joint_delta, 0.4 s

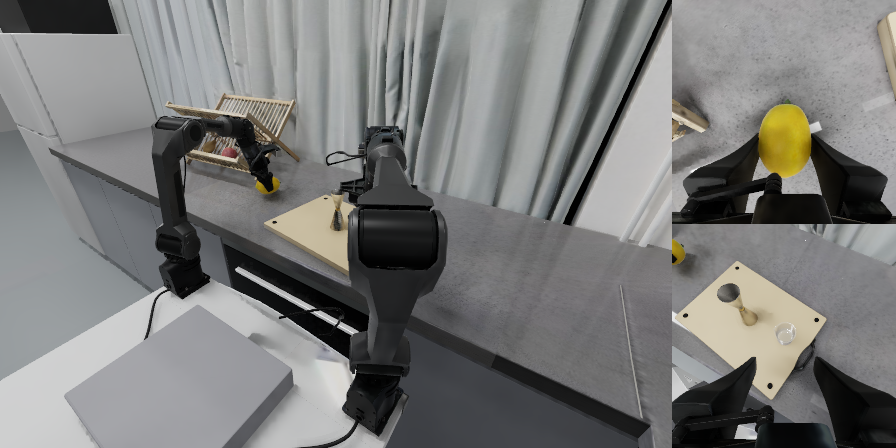R joints 30 69 -66 0 57 3, 269 -135 165, 50 26 -83, 46 -89 0, 74. L joints 15 101 -79 -10 57 44, 395 370 47, 31 -4 -95, -40 -91 -9, 58. Camera -317 -421 499, 71 48 -51, 56 -83 0

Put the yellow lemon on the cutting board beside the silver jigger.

R500500500500500500501 L499491495504504497489
